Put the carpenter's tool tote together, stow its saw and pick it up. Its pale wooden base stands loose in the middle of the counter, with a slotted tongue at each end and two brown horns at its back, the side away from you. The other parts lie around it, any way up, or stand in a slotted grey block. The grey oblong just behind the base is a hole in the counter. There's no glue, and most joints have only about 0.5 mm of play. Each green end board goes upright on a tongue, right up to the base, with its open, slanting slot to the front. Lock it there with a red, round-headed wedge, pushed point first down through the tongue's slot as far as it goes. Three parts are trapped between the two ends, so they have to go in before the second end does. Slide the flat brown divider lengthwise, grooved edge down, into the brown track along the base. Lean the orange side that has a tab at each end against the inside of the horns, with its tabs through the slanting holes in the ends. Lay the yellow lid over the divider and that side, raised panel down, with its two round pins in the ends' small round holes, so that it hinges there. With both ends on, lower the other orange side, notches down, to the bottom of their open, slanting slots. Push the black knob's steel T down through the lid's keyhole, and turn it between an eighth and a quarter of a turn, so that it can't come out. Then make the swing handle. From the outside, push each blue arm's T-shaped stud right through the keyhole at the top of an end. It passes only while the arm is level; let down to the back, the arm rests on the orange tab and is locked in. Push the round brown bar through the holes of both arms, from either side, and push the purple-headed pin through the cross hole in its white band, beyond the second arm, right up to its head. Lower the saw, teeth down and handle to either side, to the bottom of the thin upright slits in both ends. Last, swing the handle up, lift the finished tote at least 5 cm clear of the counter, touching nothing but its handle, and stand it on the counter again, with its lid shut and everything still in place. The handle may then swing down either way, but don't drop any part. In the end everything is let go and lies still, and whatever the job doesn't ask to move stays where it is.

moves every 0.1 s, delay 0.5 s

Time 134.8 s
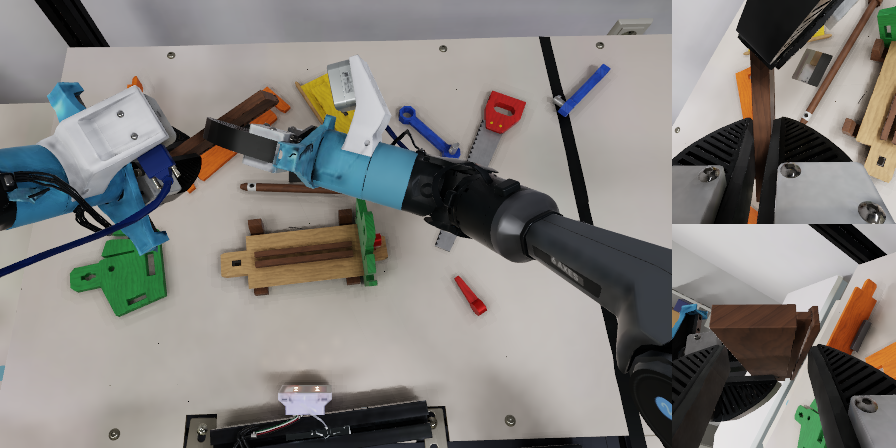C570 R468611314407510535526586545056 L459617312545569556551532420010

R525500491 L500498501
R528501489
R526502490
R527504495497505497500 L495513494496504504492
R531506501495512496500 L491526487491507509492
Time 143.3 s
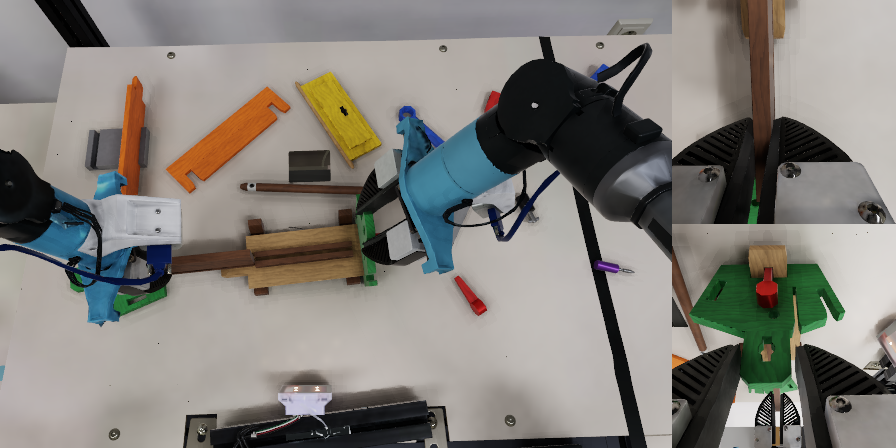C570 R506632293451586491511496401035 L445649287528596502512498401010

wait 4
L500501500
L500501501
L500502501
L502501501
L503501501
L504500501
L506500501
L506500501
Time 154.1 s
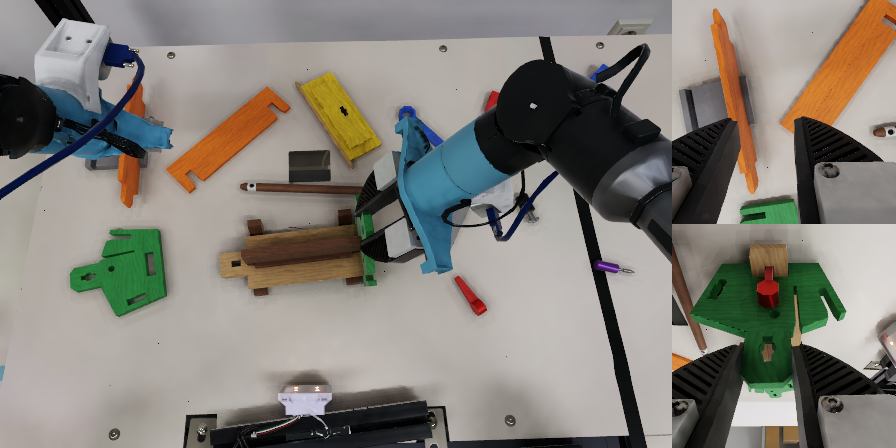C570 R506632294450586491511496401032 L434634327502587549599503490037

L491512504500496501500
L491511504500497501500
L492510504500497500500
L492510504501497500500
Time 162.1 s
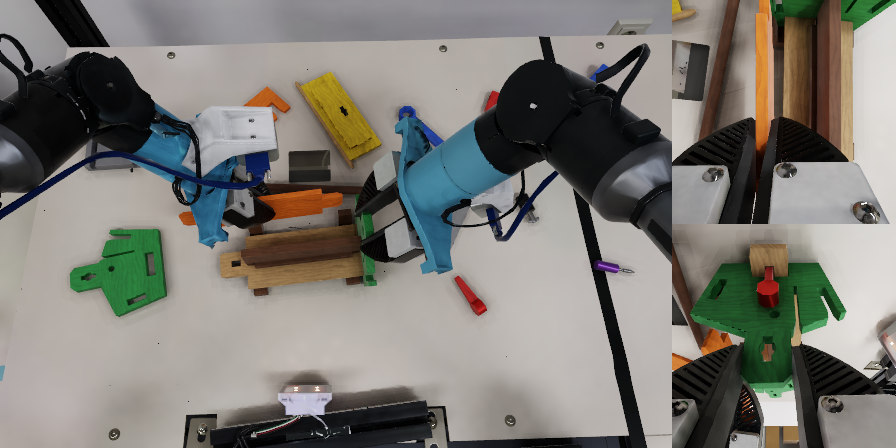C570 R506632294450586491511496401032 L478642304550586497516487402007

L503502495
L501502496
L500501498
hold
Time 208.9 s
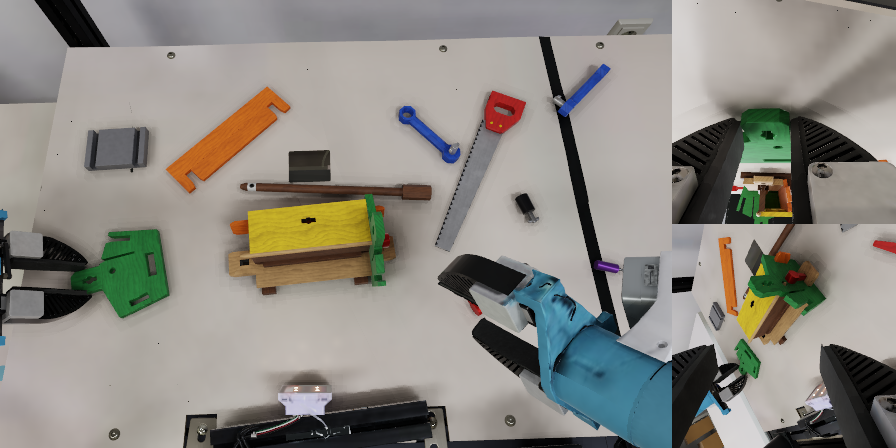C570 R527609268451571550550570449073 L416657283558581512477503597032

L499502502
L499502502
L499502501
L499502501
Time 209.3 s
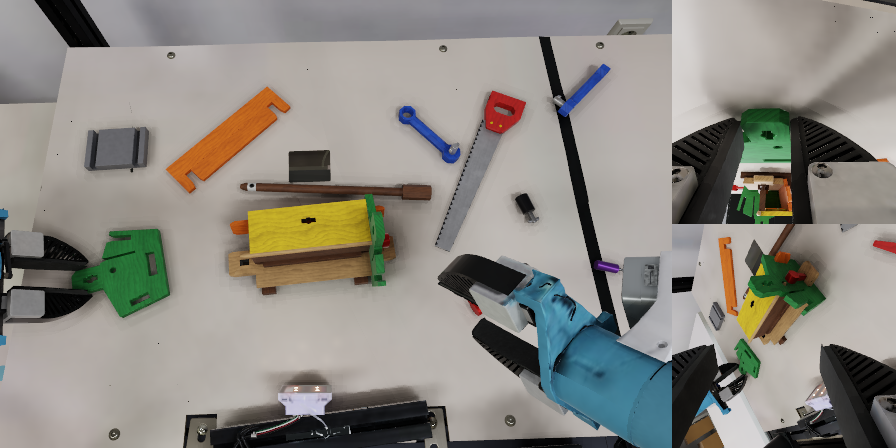C570 R527609268451571550550570449073 L416657284558580512477502597032

L499502502
L499487501
L499472501
L498464502502497504490
L499459499503496505490
L499463499509501506490
L498467500514507507490
L499472500517512507490
L501475500518515507490
L504477500519516506490
L506478498519517505490
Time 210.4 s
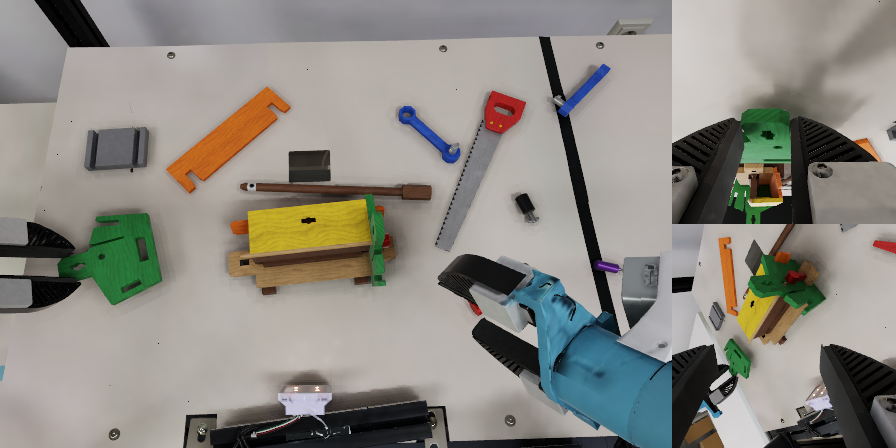C570 R527609268451571550550570449073 L415649286553583518473497596032

L507479497518517506490
L508480497518517506490
L509481497518517506490
L510482497518517506490
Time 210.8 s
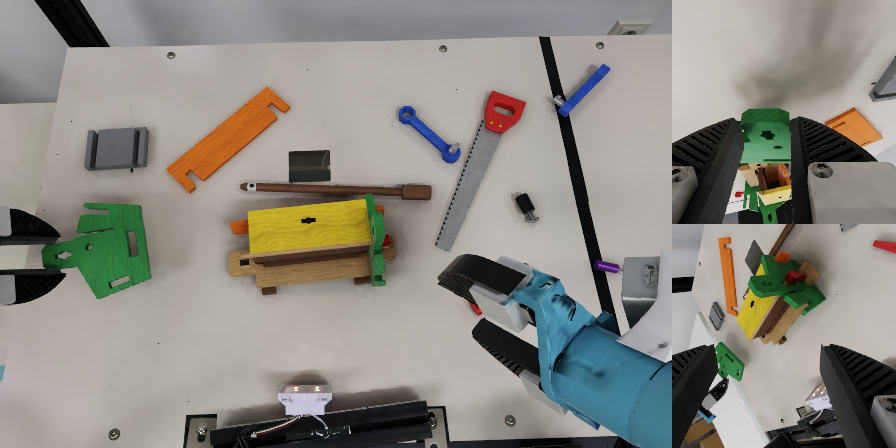C570 R527609268451571550550570449073 L414642288548583526487477596032

L510482497518517507490
L510482496518518507490
L509483496518518507490
L510484496518517507490
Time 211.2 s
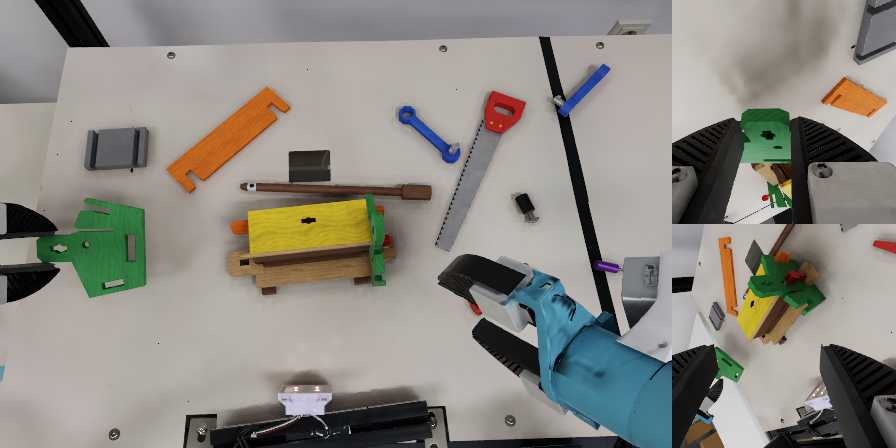C570 R527609268451571550550570449073 L415638290548581534507458590032

L509484497518517508490
L509485497519516509490
L507485498519516510490
L506486499519515511490
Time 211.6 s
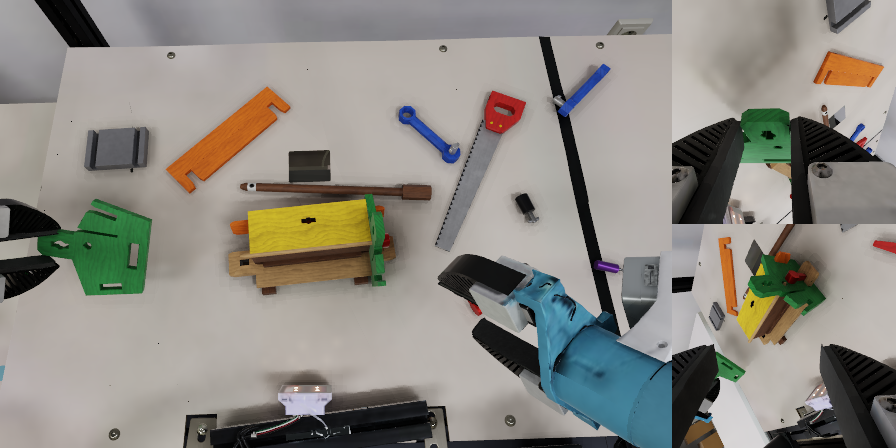C570 R527609268451571550550570449073 L417634290548578541527443578032

L504487501519515512490
L504488501519514512490
L503488501519514512490
L503489501518514513490
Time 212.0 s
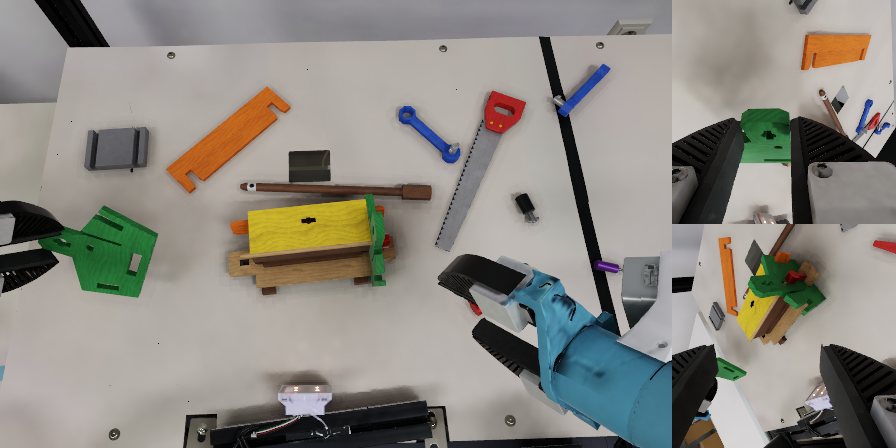C570 R527609268451571550550570449073 L419631291549574546546433559032

L502489501518513514490
L502489501518513514490
L502490501519513514490
L502490501518513514490
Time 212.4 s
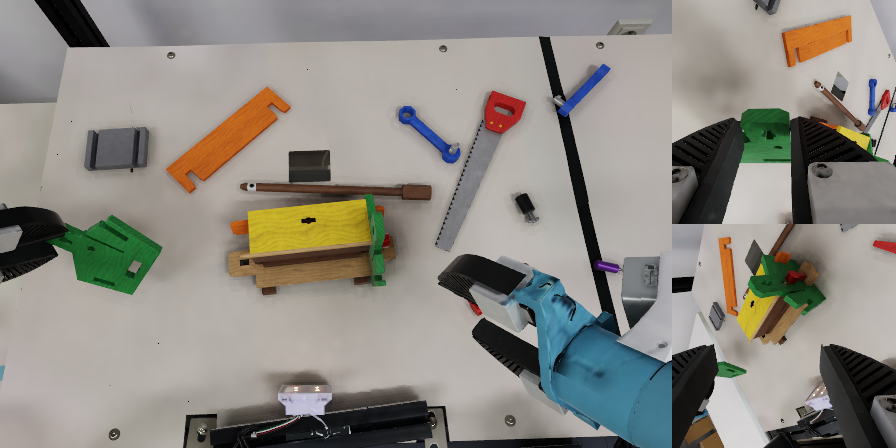C570 R527609268451571550550570449073 L421629292548571552563431536032

L502490501518513515490
L502490501518512516490
L502492501518512516490
L501493501517512516490
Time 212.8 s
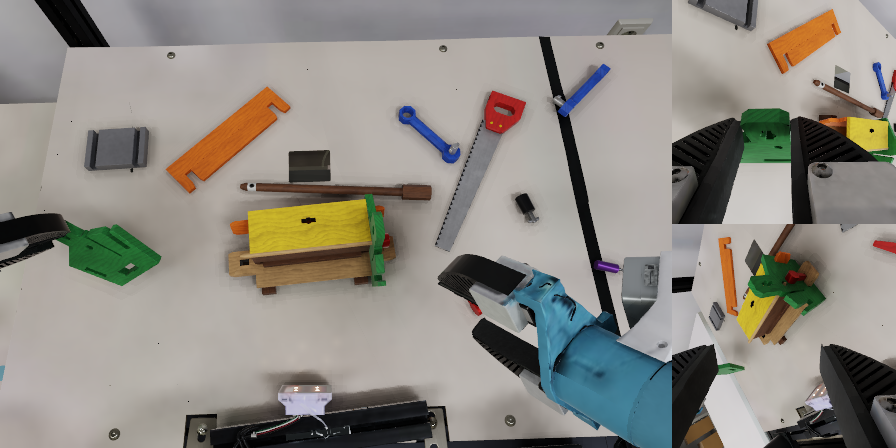C570 R527609268451571550550570449073 L421627293546567558576437513032

L500493501517512517490
L500494501517512517490
L500496501516512518490
L501497501516512518490
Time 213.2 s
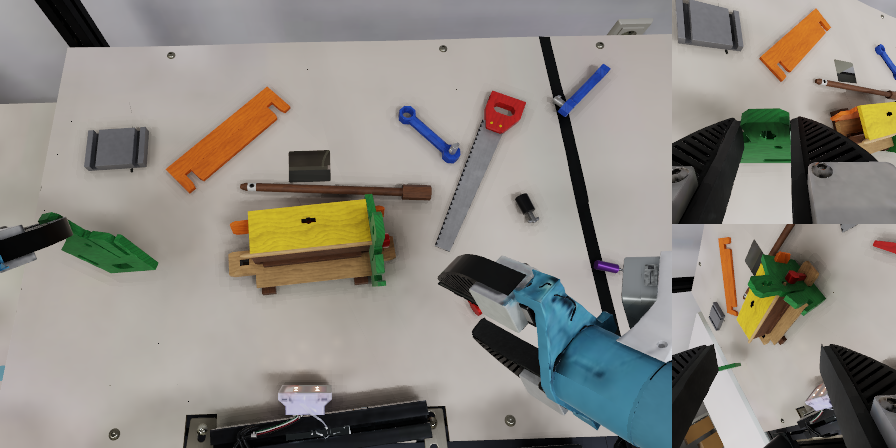C570 R527609268451571550550570449073 L422626293545564563586450490032

L500499501512510515490
L501500500509508512490
L501501500507506510490
L501503500506505509490
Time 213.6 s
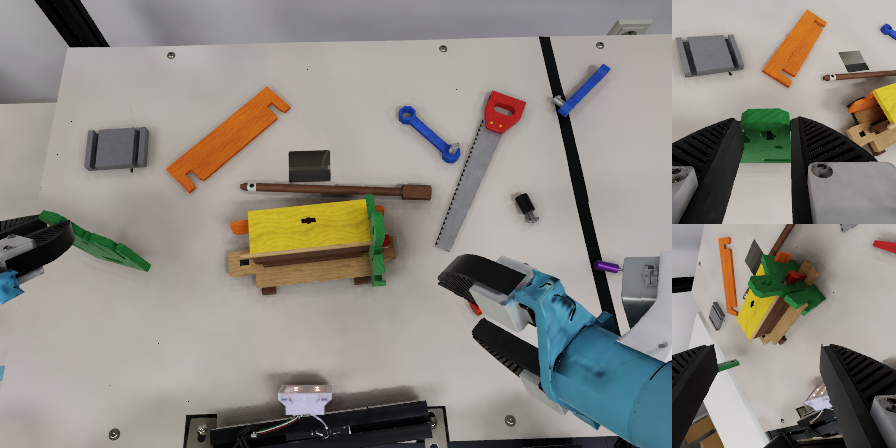C570 R527609268451571550550570449073 L422626294542561567591470471032

L501502499506505508490
L502499499505503505490
L502496499503502502490
L502494500
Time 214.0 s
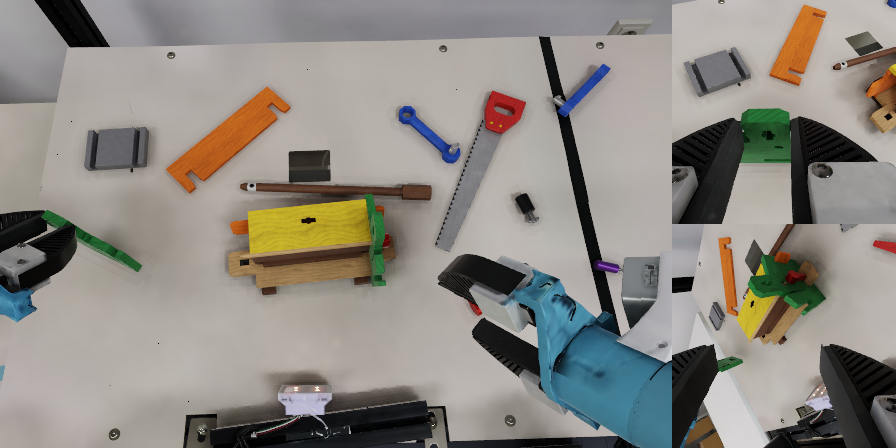C570 R527609268451571550550570449073 L421628295540560570590489459032

L503494500
L503494500
L502494500
L502494499
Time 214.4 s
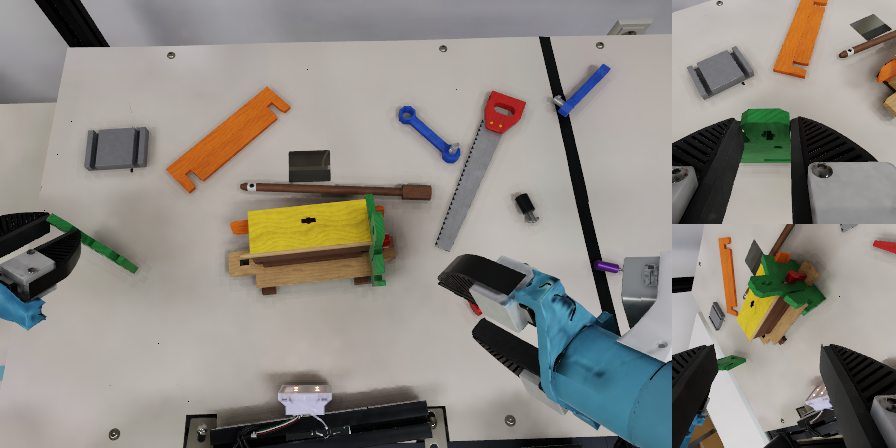C570 R527609268451571550550570449073 L421630295538560570589498454032

L502495500
L502496500
L501497500
L500498500
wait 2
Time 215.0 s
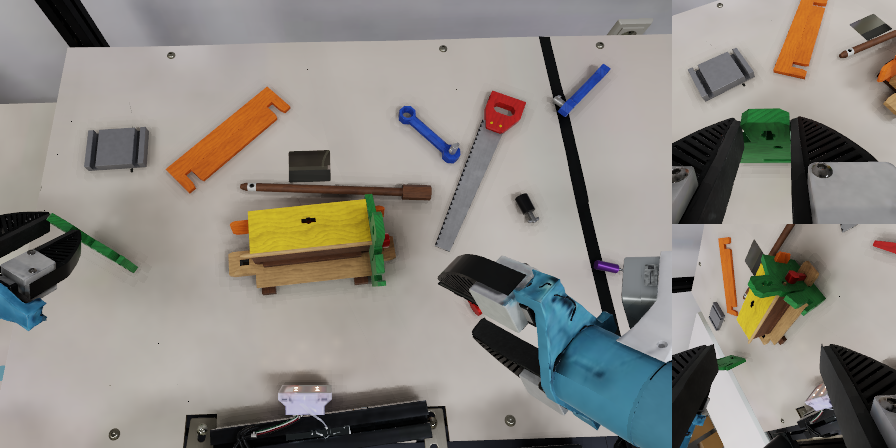C570 R527609268451571550550570449073 L421629295538560571589499454032

hold
hold
hold
hold
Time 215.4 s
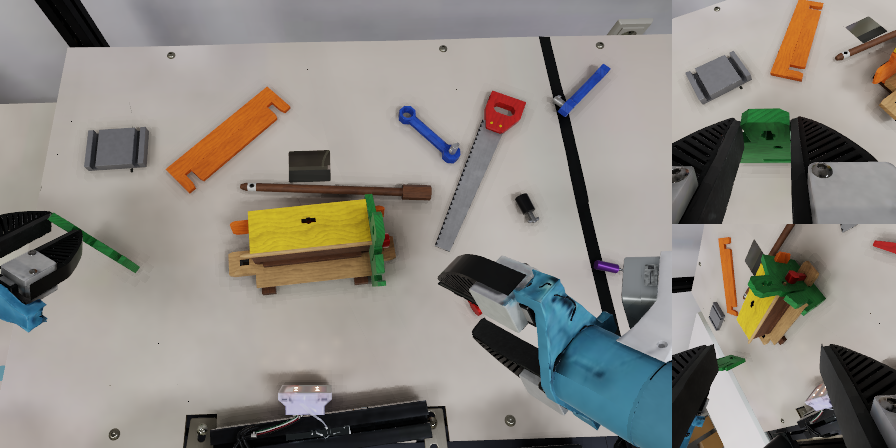C570 R527609268451571550550570449073 L422629295539559571588499453032

L500503500
L501506501500499500490
L501507501
L500511500
L499514499
L500514499
L500515498
L499515498
L500514498
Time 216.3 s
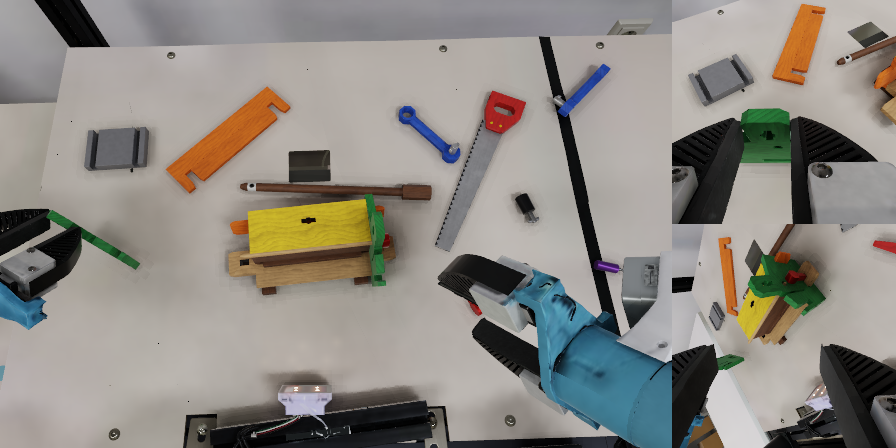C570 R527609268451571550550570449073 L422628295538558572589498454032

L499512499
L499510499
L500508498
L500508498
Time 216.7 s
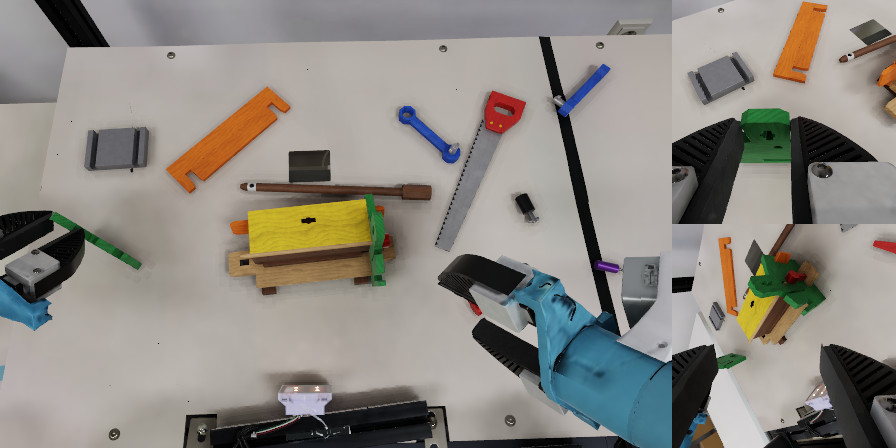C570 R527609268451571550550570449073 L422630295538558572589499454032

L500508498
L500508498
L500507498
L501504499
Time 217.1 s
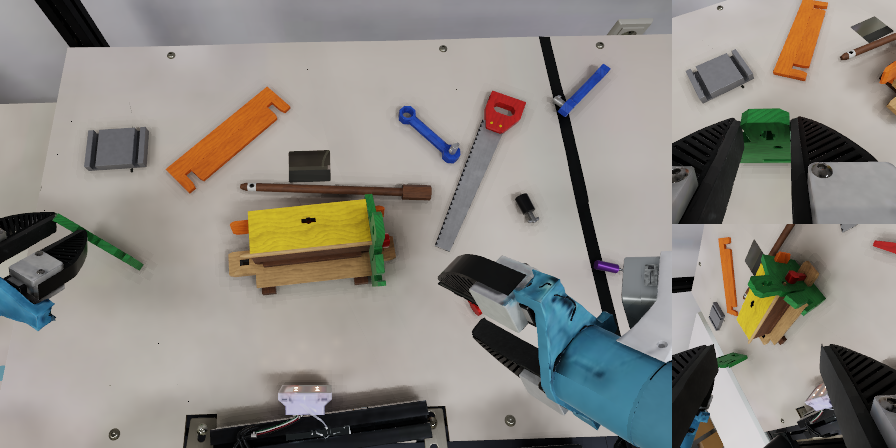C570 R527609268451571550550570449073 L422631295538558572589499454032

L501504499
L500504499
L500503498
L500500500500500500490
